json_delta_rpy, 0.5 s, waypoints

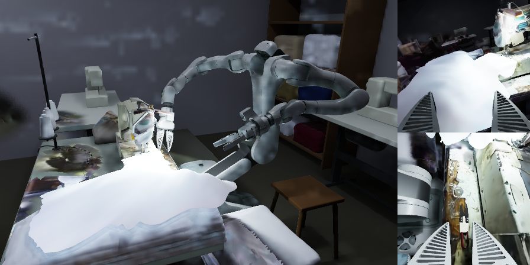R 519 -164 38, 23 46 -86, 97 -3 24, 43. L 362 266 202, 93 3 -36, -7 -96 -26, 119. Camera 858 1365 705, -32 -88 -34, -94 34 0

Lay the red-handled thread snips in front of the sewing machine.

{"right": {"position": {"x": -22.0, "y": -30.7, "z": 55.4}, "rotation": {"roll": 0.0, "pitch": -0.3, "yaw": -0.2}, "grip": 0.37}}
